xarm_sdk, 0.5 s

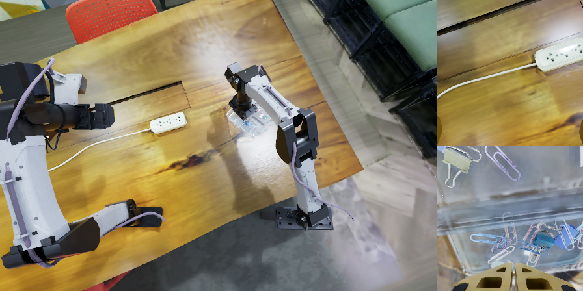R 398 -90 41, -5 -2 -100, -75 -66 5, 0. L 270 356 312, 47 -1 -88, 1 -100 1, 94. Camera 14 -1 855, 30 1 -95, 1 -100 0
right.set_servo_cartesian([398.3, -89.9, 40.9, 176.9, 0.9, -49.0])
right.set_gripper_position(0)
left.set_servo_cartesian([270.0, 355.5, 312.2, 179.1, -27.8, 0.7])
left.set_gripper_position(848)

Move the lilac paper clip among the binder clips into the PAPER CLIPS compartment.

right.set_servo_cartesian([430.0, -118.1, 74.9, 180.6, 1.6, -40.7])
right.set_gripper_position(221)
left.set_servo_cartesian([270.0, 355.5, 312.2, 179.1, -27.8, 0.8])
left.set_gripper_position(850)
